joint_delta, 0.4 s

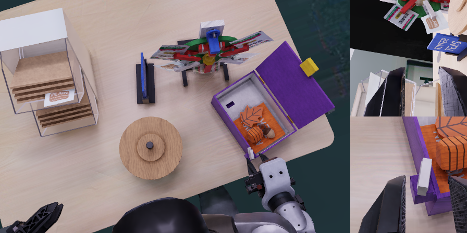R joints 72 -27 -9 -54 30 6 2, 110 -212 101, 82 0 -57, 0 -100 0, 24. L joints 25 80 6 8 70 -69 69, 152 192 167, 42 -91 -1, -17 -7 -98, 20. Camera 93 -26 968, 19 -7 -98, -34 -94 0

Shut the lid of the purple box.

R457490518510504519472499 L500500500500500500500501
